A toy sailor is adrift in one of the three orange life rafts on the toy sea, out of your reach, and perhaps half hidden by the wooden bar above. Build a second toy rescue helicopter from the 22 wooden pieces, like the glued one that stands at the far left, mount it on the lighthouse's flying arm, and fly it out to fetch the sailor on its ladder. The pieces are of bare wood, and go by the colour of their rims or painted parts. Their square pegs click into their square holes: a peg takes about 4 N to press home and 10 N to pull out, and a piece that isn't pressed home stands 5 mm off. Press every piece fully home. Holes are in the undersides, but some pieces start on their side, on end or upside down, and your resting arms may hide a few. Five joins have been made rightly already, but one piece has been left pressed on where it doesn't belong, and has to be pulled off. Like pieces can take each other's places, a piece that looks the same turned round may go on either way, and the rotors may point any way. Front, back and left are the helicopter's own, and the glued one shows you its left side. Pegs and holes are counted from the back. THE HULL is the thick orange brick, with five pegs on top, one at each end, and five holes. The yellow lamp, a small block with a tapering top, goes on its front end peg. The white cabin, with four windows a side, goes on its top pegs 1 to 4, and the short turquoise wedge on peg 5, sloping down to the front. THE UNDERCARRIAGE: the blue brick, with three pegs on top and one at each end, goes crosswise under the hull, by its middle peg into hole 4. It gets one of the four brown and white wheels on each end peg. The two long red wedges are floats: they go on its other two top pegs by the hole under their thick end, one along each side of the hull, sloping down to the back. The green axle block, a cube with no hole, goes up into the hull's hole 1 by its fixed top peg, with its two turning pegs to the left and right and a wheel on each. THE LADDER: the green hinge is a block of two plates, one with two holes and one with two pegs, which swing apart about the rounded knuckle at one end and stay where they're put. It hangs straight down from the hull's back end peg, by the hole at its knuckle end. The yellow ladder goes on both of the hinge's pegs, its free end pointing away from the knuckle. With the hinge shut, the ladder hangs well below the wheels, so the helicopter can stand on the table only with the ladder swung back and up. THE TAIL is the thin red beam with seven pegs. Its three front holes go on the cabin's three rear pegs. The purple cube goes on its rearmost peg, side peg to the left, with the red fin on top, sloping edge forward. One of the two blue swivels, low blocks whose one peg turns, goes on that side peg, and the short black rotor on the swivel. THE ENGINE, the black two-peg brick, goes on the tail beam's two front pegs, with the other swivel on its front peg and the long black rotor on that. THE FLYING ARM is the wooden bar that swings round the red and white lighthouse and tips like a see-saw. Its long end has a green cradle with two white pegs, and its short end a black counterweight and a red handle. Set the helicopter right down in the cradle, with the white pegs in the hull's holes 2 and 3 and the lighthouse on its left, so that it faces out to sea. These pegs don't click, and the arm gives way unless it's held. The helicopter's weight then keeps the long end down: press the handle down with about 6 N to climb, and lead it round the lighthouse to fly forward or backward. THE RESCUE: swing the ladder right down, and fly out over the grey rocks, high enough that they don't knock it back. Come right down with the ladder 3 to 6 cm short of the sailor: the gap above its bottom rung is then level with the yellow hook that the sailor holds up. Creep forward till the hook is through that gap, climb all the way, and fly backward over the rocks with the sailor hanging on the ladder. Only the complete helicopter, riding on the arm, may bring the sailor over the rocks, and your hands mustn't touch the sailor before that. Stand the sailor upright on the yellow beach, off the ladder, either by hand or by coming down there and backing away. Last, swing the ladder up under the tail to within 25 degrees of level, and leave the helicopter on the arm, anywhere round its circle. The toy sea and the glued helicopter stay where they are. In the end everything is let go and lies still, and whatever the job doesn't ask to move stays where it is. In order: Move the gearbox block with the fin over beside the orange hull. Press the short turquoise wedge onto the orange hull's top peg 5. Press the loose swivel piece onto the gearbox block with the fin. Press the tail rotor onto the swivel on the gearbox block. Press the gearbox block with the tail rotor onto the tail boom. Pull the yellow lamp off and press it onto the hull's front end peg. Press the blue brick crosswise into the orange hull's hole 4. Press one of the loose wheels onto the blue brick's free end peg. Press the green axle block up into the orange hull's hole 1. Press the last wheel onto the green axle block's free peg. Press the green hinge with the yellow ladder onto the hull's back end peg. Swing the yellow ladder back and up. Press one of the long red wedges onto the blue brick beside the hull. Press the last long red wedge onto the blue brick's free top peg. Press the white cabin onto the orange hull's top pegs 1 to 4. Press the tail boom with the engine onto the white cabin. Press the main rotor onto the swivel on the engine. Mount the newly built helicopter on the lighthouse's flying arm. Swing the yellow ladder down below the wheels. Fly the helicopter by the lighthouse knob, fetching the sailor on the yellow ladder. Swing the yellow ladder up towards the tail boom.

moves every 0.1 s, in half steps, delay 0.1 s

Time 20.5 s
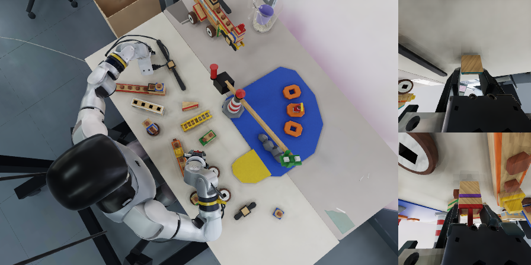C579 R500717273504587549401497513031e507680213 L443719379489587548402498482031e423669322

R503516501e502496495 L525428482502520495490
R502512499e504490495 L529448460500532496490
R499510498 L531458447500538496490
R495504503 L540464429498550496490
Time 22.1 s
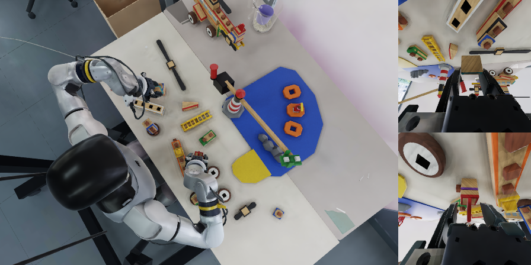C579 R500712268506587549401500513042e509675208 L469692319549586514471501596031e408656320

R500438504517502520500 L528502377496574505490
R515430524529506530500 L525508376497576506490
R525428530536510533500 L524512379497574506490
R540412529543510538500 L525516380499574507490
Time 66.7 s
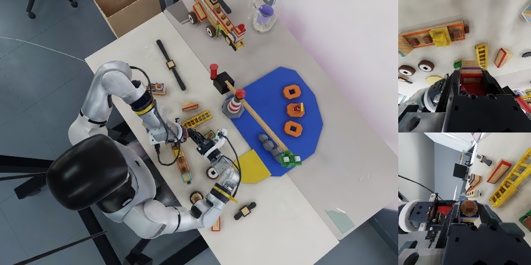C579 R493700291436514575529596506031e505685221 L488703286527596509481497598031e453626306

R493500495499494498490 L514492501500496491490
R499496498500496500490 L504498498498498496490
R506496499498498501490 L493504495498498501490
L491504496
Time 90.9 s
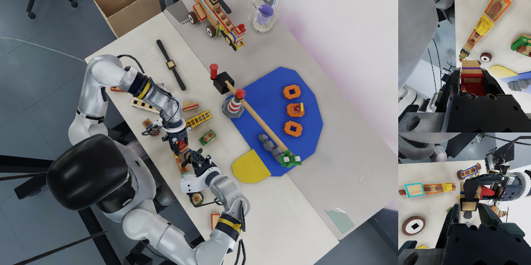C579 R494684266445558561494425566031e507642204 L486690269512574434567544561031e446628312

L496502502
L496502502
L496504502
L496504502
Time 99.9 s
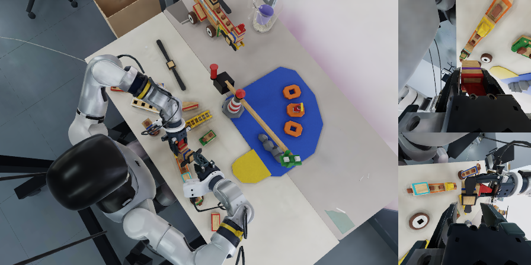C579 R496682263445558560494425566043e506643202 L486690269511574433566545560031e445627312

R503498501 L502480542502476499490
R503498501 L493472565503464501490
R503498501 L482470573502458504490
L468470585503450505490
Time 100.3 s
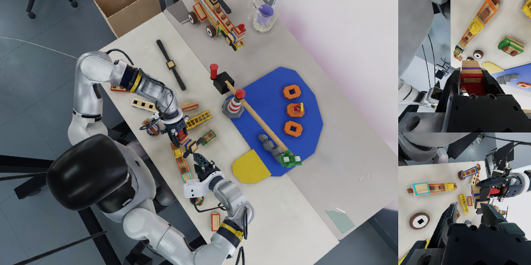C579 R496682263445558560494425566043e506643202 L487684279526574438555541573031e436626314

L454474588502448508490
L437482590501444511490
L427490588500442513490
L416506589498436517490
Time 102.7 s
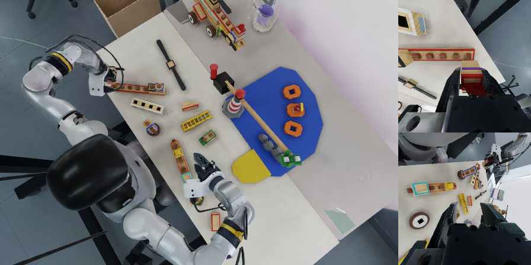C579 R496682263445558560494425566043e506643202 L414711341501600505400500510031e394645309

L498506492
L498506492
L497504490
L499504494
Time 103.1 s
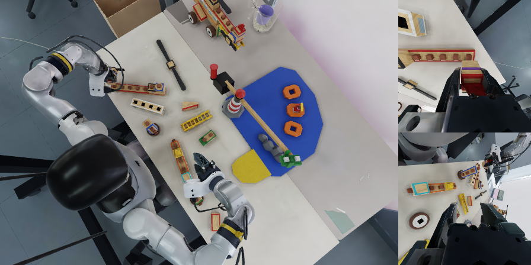C579 R496682263445558560494425566043e506643202 L414711341500600504401500510031e394645309

L500502496
hold
hold
hold
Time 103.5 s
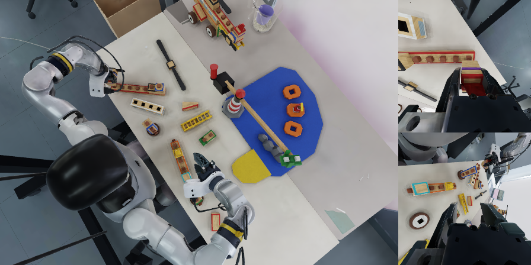C579 R496682263445558560494425566043e506643202 L414712340500600504401500511031e394645309

L498506496
L498510492497498499490
L497514490
L499514489496498497490
L500512491
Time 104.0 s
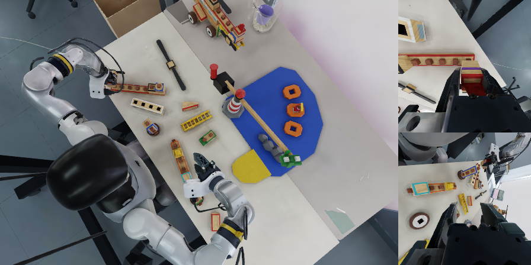C579 R496682263445558560494425566043e506643202 L414714339501600502401500510031e394645309

L499512494
L498512496e507488505
L497508499e507488505
L510500506
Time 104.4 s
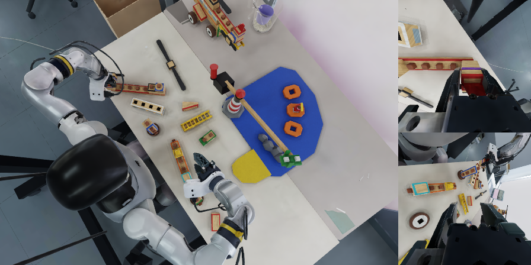C579 R496682263445558560494425566043e506643202 L412716337498600500400498510031e395644309

L515494510503502494490
L507496505
L505498504
L502498504
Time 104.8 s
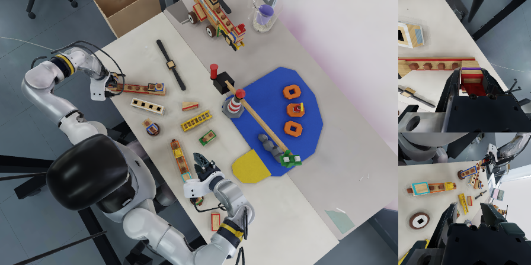C579 R496682263445558561494425566043e506643202 L414716337501600501401501511031e395644309

L500498504
hold
hold
hold
hold
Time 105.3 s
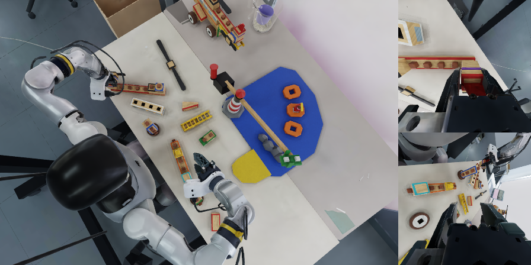C579 R496682263445558561494425566043e506643202 L414716338501600502401501510031e395644309

L503502501
L503504501502498499490
L501506502
L499506498
L498506496
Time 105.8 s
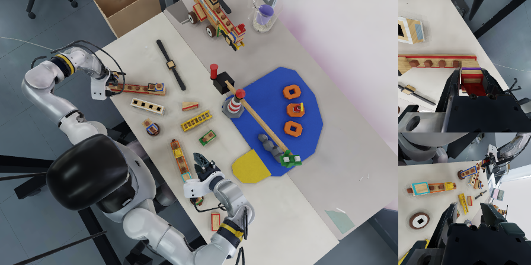C579 R496682263445558561494425566043e506643202 L414716339502600503400502510031e395644310

L498506496
L497506495
L495506496
L490508489
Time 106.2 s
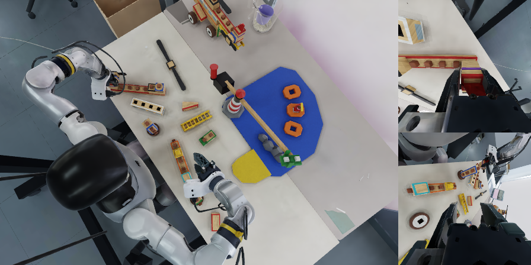C579 R496682263445558561494425566043e506643202 L415716339502600503400502510031e395644310

L484510483
L486510487
L490512489
L490510489496502505490
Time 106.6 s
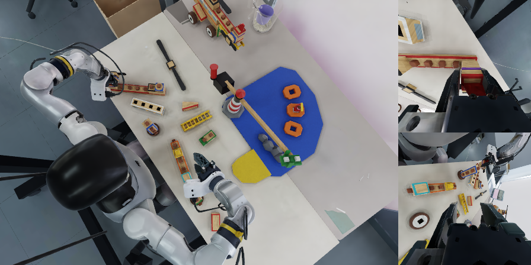C579 R496682263445558561494425566043e506643202 L415716339504600504401504510031e394644309

L494510492
L494510492
L494508492
L494508492
L493508490
L491510491
L494510492
L494508492
L494508492
L494508492
L493510490
L493510490
L498500496
L503492501
L500490500
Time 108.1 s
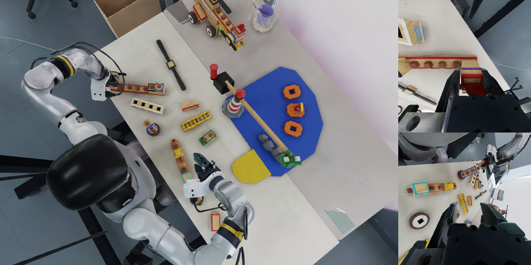C579 R496682263445558561494425566043e506643202 L414716339503600504401502511031e395644309

L496488497
L500492500
L500498500
L503504501
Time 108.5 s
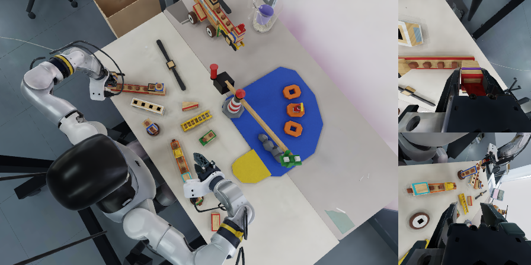C579 R496682263445558561494425566043e506643202 L413715338501600502401501511031e395644309

L501506502
L498506501
L497506499
L498504501
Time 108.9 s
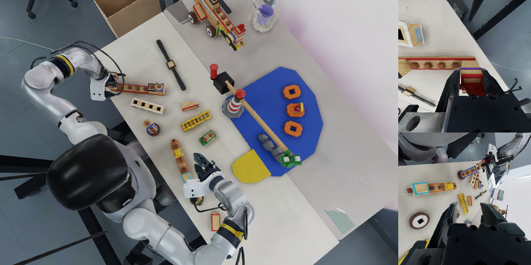C579 R496682263445558561494425566043e506643202 L414716338502600502401502511031e395644309

L498504501
L498504501
L497504499
L495506496
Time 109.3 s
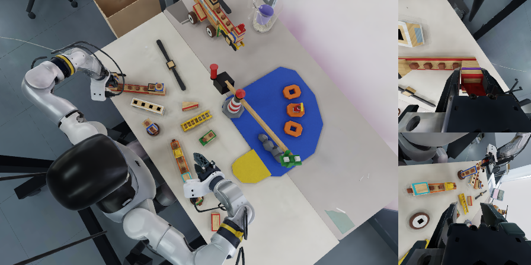C579 R496682263445558561494425566043e506643202 L414716338503600502401502511031e395644309

L493508490
L492510493
L493512495
L493510495
L496508497
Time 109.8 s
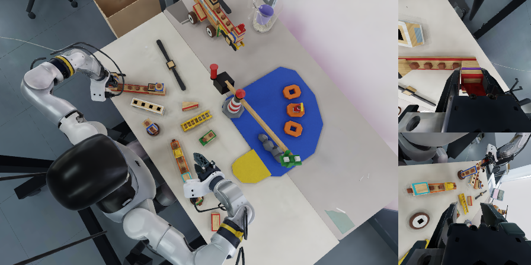C579 R496682263445558561494425566043e506643202 L414716338503600503401502511031e395644309

L496508497
L496508497
L496508497
L496508497
L496508497
L496508497
L496508497
L496508497
L496508497
L496508497
L496508497
L499500503
L501492506
L500488504
L496486505
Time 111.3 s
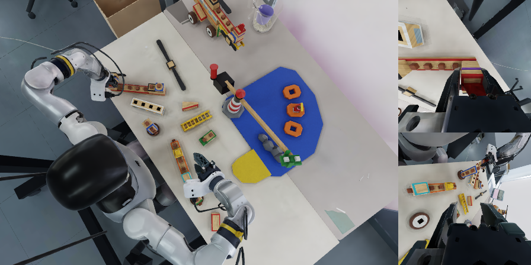C579 R496682263445558561494425566043e506643202 L413716338501600503401501511031e395644309

L502492504
L503498505
L504504503
L503506501
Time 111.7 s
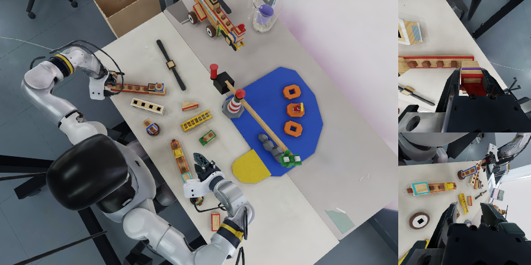C579 R496682263445558561494425566043e506643202 L414715339501600503401501511031e395644309

L500506500
L500506500
L499506498
L498504501
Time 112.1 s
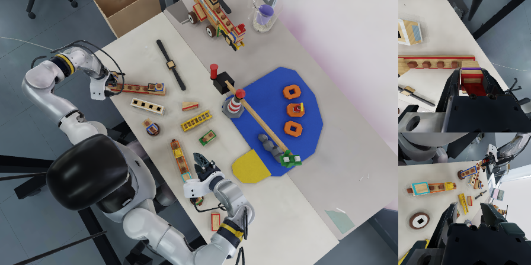C579 R496682263445558561494425566043e506643202 L414716339502600502401502511031e395643310

L500504500
L499504498
L495506494
L491508491
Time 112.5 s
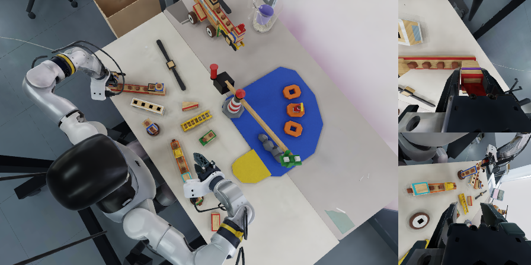C579 R496682263445558561494425566043e506643202 L414717339502600502401502511031e396643310

L494508492
L495508496
L498506496
L498504496
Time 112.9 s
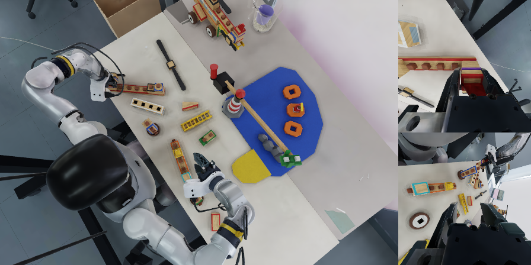C579 R496682263445558561494425566043e506643202 L413718338502600502401502510031e395644310

hold
hold
hold
L498506501
L499512503
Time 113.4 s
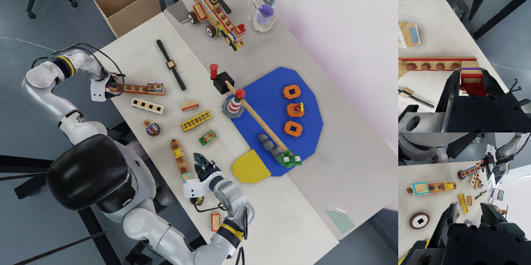C579 R496682263445558561494425566043e506643202 L413718338502600503401502510031e396644310

L497514499497500504490
L495516496
L494510497502498504490
L496508497505498502490
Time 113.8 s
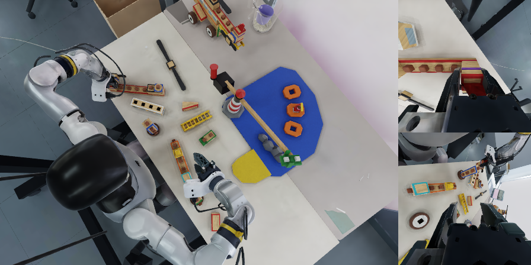C579 R496682263445558561494425566043e506643202 L413719338501600502401501511031e397643311

L497506499501498497490
L497506499496498493490
L498506501492498497490
L499506498492498506490
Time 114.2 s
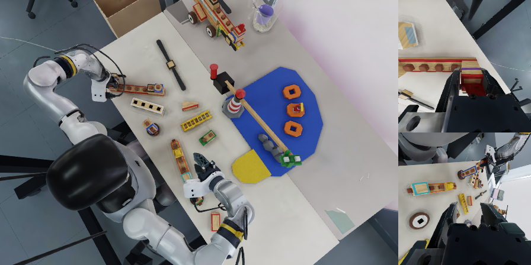C579 R496682263445558561494425566043e506643202 L413719338502600501401502512032e397643311

L497506499498498505490
L499506498504496498490
L499502503505498497490
L505498504
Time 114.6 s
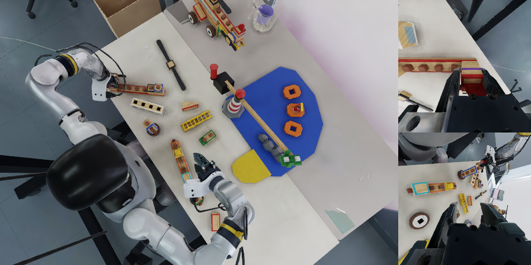C579 R496682263445558561494425566043e506643202 L413719338501600501401501510032e397643311

L502496504504500498490
L502492504
L502494504
L505494504
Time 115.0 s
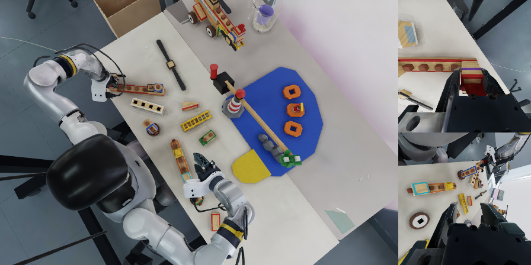C579 R496682263445558561494425566043e506643202 L413719338501600502400501510031e396643311

L506496503
L505496504
L506496503
L506496503
L505498504
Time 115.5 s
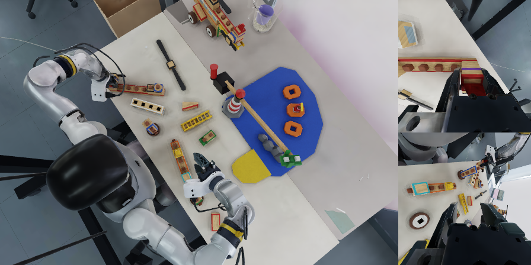C579 R496682263445558561494425566043e506643202 L413719338501600502401501510031e396643311

hold
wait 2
L497504499
L495508496498498501490
L492512493497498504490
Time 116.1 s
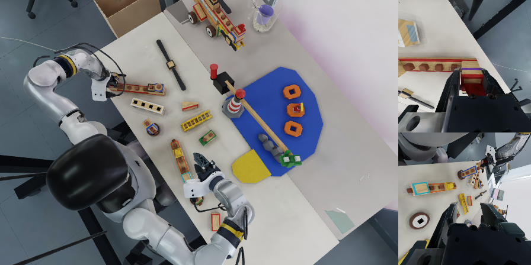C579 R496682263445558561494425566043e506643202 L414719338502600502401502510031e397643311

L487516489494500505490
L491512491500500504490
L491512491505500506490
L495508494502500499490
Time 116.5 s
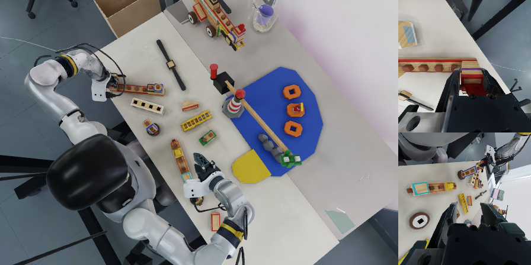C579 R496682263445558561494425566043e506643202 L413719338501600503401501510032e397643311

L495508494494500492490
L495508496488500499490
L497508495487500509490
L496508493496498509490
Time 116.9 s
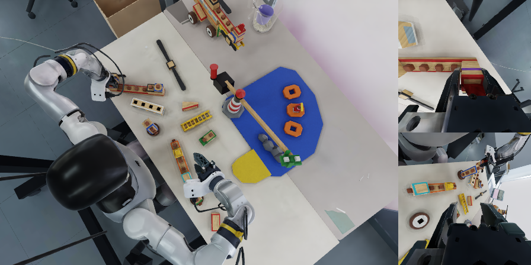C579 R496682263445558561494425566043e506643202 L413720338501600500401501512032e397643311

L495508494503496501490
L499504498505498497490
L500500500504500498490
L501496502
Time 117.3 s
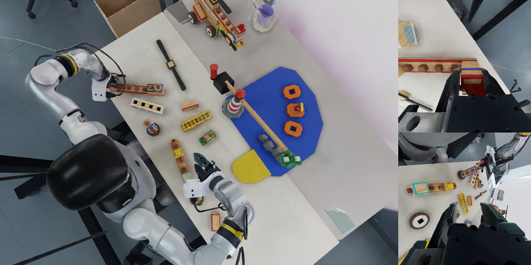C579 R496682263445558561494425566043e506643202 L413720338501600501400501510031e397643311

L504492503
L503492501
L501496502
hold
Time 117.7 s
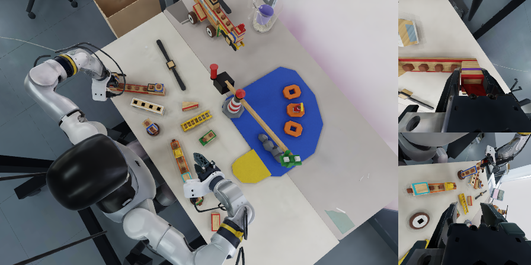C579 R496682263445558561494425566043e506643202 L414719339502600502401501510031e397643311

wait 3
L496504497
L495508494
L490514489497500504490
L487518484494500505490
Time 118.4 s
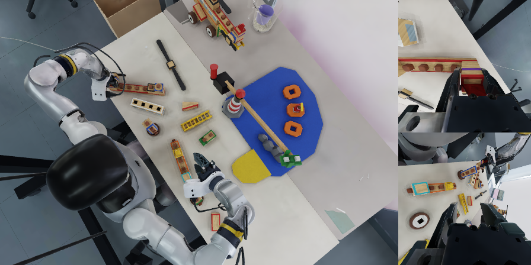C579 R496682263445558561494425566043e506643202 L413719338502600502400502510031e397643311

L489514488499500507490
L492510489506500508490
L495508494502500499490
L495508494493502490490
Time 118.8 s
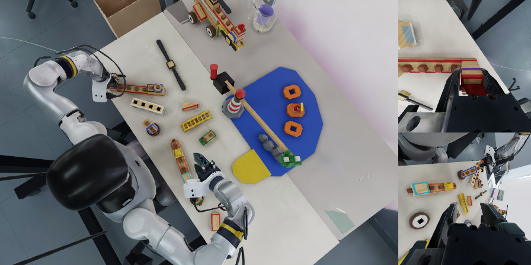C579 R496682263445558561494425566043e506643202 L413720338500600504400500510032e397643311

L495508494486502499490
L496508493485500510490
L494508492494498510490
L494508492503496501490
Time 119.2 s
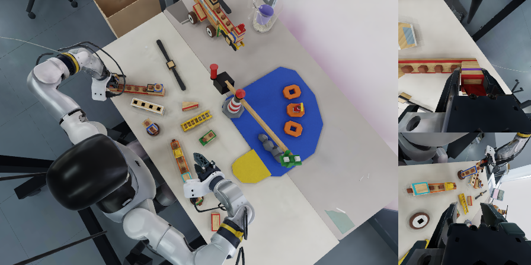C579 R496682263445558561494425566043e506643202 L413720338499600498401499512032e398643312

L499502498509498495490
L501498502505500497490
L501494502
L502490504502500499490
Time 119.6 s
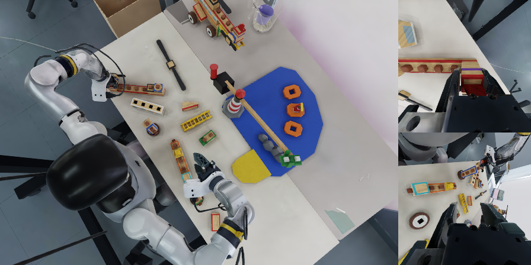C579 R496682263445558561494425566043e506643202 L413720338502600501400501509031e397643311

L505492504
L502496504
hold
hold
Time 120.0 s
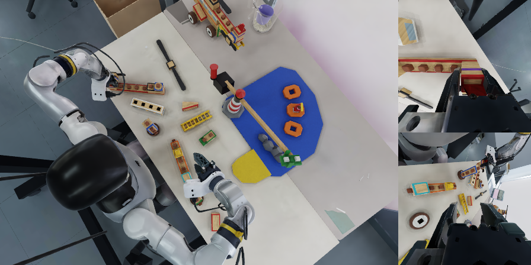C579 R496682263445558561494425566043e506643202 L413719339502600502400502509031e397643311

hold
L497504495499502503490
L494510492
L489514488496502505490
L484518483494502505490
L488514486499500507490
L491512487507500510490
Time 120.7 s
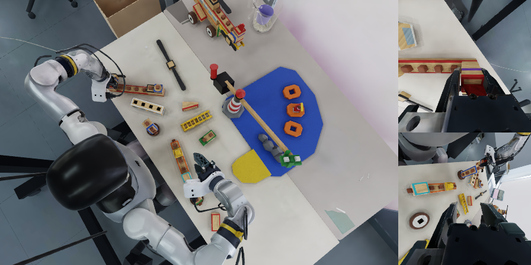C579 R496682263445558561494425566043e506643202 L413720338501600501401501511031e397643311

L491508491502500499490
L492508493492500489490
L492508493483500498490
L495508494482500514490
